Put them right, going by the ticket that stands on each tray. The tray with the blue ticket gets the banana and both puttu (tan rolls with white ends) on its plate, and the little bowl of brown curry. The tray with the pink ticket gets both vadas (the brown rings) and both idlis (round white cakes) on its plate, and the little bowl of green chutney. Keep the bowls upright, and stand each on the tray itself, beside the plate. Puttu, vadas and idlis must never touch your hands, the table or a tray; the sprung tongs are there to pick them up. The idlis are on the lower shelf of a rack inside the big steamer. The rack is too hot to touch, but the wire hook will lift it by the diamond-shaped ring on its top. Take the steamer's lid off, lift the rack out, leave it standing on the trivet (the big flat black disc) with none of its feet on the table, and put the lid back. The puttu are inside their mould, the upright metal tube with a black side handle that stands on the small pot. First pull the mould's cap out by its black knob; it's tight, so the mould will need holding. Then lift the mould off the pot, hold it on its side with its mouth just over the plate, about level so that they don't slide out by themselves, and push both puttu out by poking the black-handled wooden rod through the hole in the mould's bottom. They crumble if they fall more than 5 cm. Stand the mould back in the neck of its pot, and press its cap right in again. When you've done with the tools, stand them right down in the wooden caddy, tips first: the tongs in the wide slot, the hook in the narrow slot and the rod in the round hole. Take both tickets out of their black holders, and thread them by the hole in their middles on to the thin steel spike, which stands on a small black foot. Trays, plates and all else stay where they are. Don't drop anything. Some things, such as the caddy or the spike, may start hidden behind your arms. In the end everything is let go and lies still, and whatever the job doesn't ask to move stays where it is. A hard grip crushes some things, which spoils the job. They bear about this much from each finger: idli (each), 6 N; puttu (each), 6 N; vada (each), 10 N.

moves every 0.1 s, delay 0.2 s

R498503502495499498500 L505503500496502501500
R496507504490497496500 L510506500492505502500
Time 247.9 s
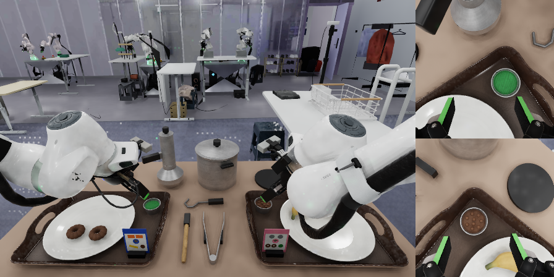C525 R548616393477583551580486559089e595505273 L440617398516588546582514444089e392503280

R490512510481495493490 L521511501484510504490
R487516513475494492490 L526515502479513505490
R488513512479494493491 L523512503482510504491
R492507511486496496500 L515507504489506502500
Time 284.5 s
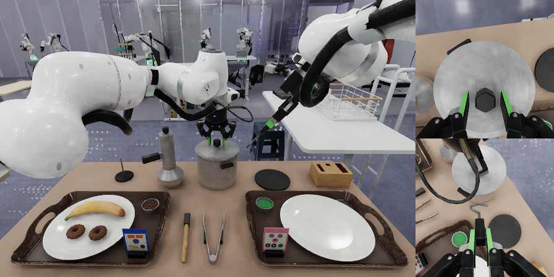C525 R548567418451582530552500586017e598505281 L506597443503597525599501485047e428535333

L500500500500500500463
L501500500500500500471
L501500500500500500471
L501496500500500500471
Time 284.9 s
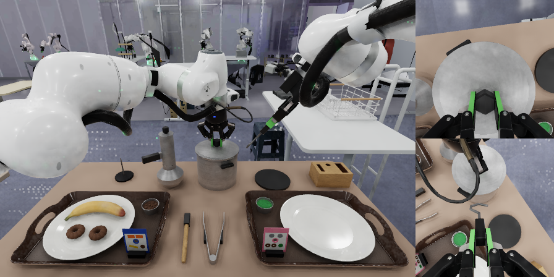C525 R548567418451582530552500586017e598505281 L506598443503597525599500485030e428535333

L501493500
L498485497
L495479494
L484479479500498500490
L475483468500496500490
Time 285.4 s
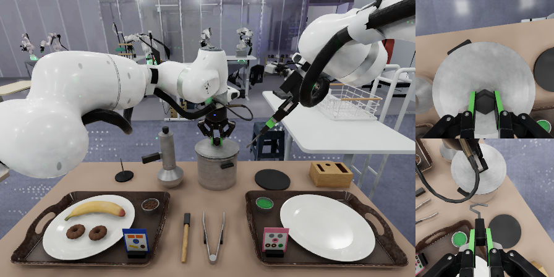C525 R548567418451582530552500586017e598505281 L506594442503597525599501485030e426532330

L465490455500494499490
L462493451501494499490
L460497448501493499490
L460496449501493499490
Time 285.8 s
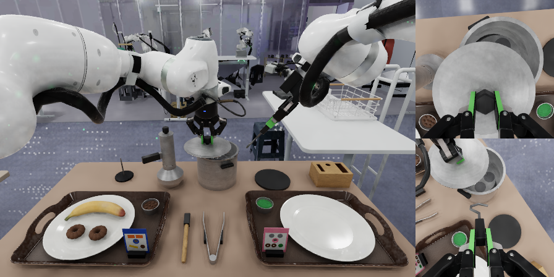C525 R548567418451582530552500586017e598505281 L493589426501597525600501492030e417518316

L460495452500492499490
L459495454500491499490
L463496465501490499490
L466496474501488499490
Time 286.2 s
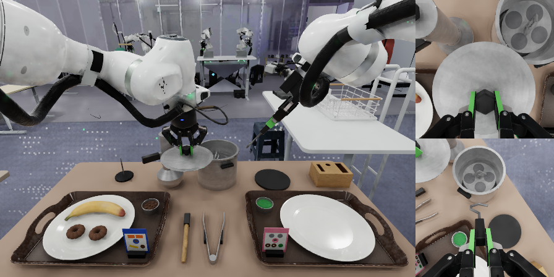C525 R548567418451582530552500586017e598505281 L476587406498597524600501504030e405506297

L477497489501490500490
L485497498500493500490
L495498502500496500490
L498498502
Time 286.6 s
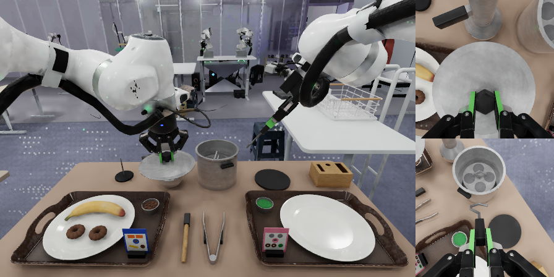C525 R548567418451582530552500586017e598505281 L466587399495597525598501518030e399504286

L501497501
L501497501
L500497501
L500497501
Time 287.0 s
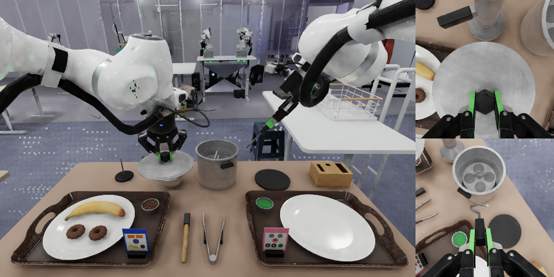C525 R548567418451582530552500586017e598505281 L465587399495597524598501519030e399504286

L500498501
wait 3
R498496501501496498490
R496492503503493495490
R491483506506487491490
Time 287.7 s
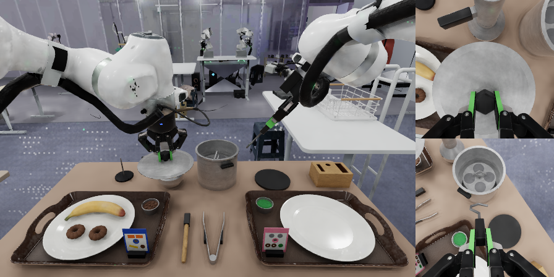C525 R548567418451582530550499587017e598505282 L465586399495597524598501520030e399504286

R487478507508481487490
R482475509509477485490
R482477511509476484490
R480483512508475485490
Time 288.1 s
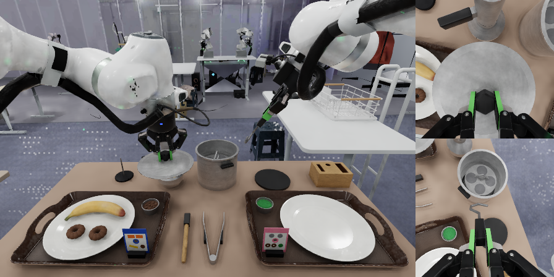C525 R543559420458587527524482595017e595506286 L465586399495597525598501520030e399504286

R478486513507474485490
R477492514507473485490
R476497514506473484490
R477504513505473485490
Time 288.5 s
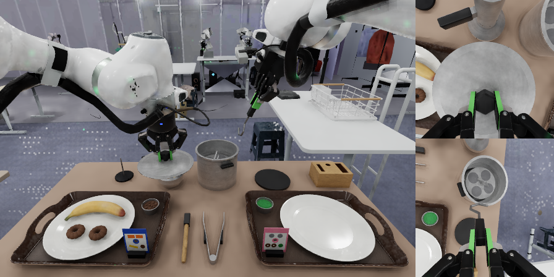C525 R533553425469592524480469593017e588508295 L465586400495597525598501520030e399504286

R477507514504473486490
R479514514504473486490
R480518512503472486490
R482521510502474488490
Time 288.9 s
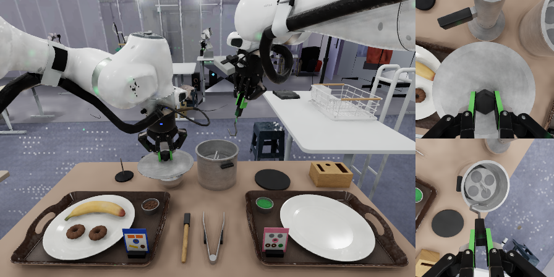C525 R524557431481596520439473574017e580513305 L465586400495597525598501520030e399504286

R486521509501476489490
R492515506501483492490
R494510503500489495490
R498502501500495498490
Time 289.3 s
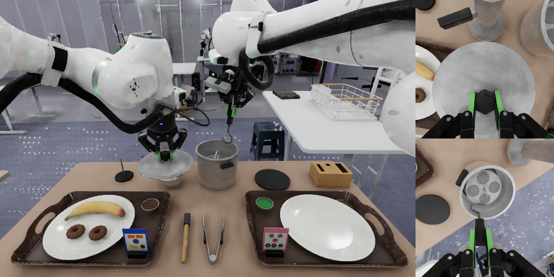C525 R517566434491598517414484549017e574518312 L465586400495597525598501520030e399504286

hold
hold
hold
hold
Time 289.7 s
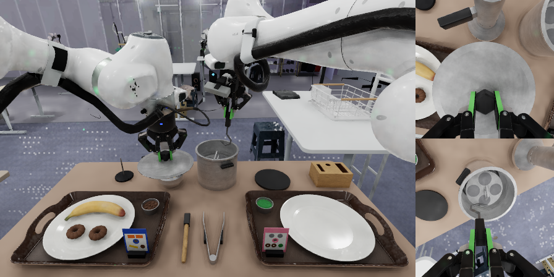C525 R517566435492598517412485545017e573519313 L465586400495597525598501520030e399504286

R500506501498499500490
R499512503497499499490
R497523507495500498490
R495528508494500497490
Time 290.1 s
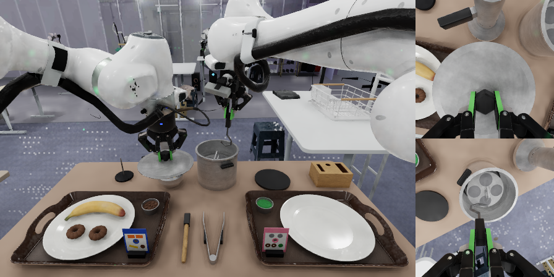C525 R517569435493599515412487545017e572521316 L465586400495597525598501520030e399504286

R495527506495500498490
R496522504
R494515502
R491511503
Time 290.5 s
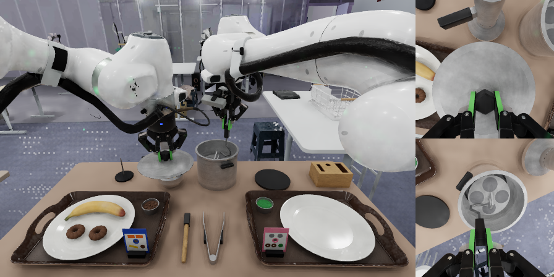C525 R516580437496600508411493546017e569526321 L465586400495597525598501520030e399504286

R486505506
R483499509
R485493508
R489489505
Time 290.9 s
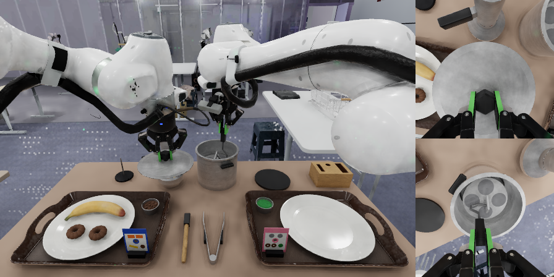C525 R511583440496600509411492545017e567530324 L465586400495597525598501520030e399504286

R496485502
R499484500
R501483498502500502490
R501481496504500503490
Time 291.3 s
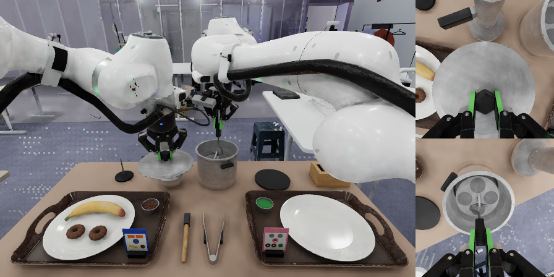C525 R509577441496600509411492546017e565533327 L465586400495597525598501520030e399504286

R501483494505500503490
R502487494503500502490
R500496499
hold
